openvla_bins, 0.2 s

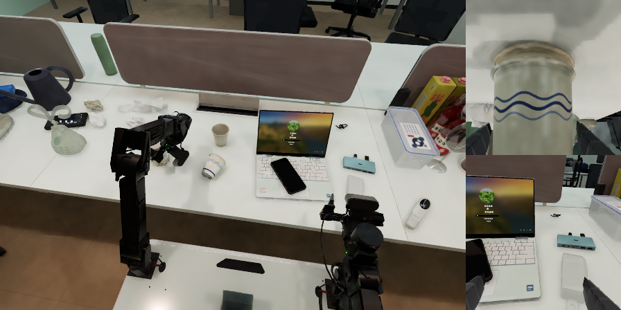R 361 140 762, 19 -67 72, 98 13 -14, 88. L -314 -22 1005, -63 29 72, -38 69 -61, 74. Camera 810, 0 -65 -76

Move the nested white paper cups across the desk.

128 128 128 128 128 128 255 127 128 128 128 128 129 218
